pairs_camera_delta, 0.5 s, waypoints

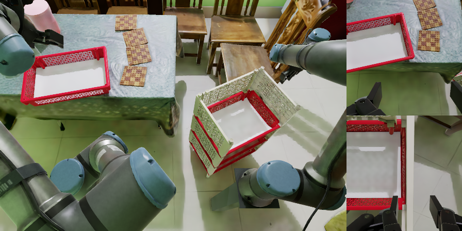R 619 -196 1160, -1 46 89, 89 -40 22, 43. L -403 -226 678, 0 -4 100, 100 -1 0, 88. Camera 1073, 0 -46 -89

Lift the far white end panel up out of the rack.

R: position x=+2 y=+40 z=+76 rotation rx=-0.1 ry=+0.2 rz=+0.0 grip=-40
